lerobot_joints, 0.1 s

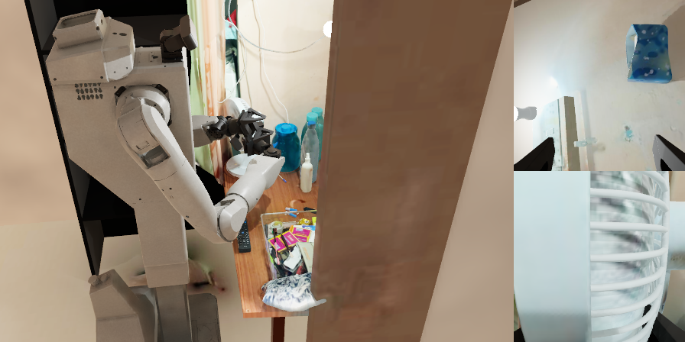R joints -27 -5 62 80 -21 -2 50, 369 354 202, -32 95 -8, 95 32 1, 58. L joints -26 21 -13 -140 -91 -10 -1, 395 65 419, 77 -56 30, 41 8 -91, 67. Camera 144 -1528 1330, 11 82 -56, 99 -13 0
{"right_j1.pos": -26.6, "right_j2.pos": -5.0, "right_j3.pos": 61.8, "right_j4.pos": 80.4, "right_j5.pos": -21.5, "right_j6.pos": -2.2, "right_j7.pos": 50.2, "right_grip.pos": 64, "left_j1.pos": -25.6, "left_j2.pos": 21.3, "left_j3.pos": -13.0, "left_j4.pos": -140.1, "left_j5.pos": -91.1, "left_j6.pos": -9.8, "left_j7.pos": -1.3, "left_grip.pos": 75}

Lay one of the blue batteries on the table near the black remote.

{"right_j1.pos": -24.8, "right_j2.pos": -5.9, "right_j3.pos": 61.7, "right_j4.pos": 82.9, "right_j5.pos": -20.5, "right_j6.pos": -3.1, "right_j7.pos": 47.1, "right_grip.pos": 48, "left_j1.pos": -25.6, "left_j2.pos": 21.3, "left_j3.pos": -13.0, "left_j4.pos": -140.1, "left_j5.pos": -91.1, "left_j6.pos": -9.8, "left_j7.pos": -1.3, "left_grip.pos": 74}
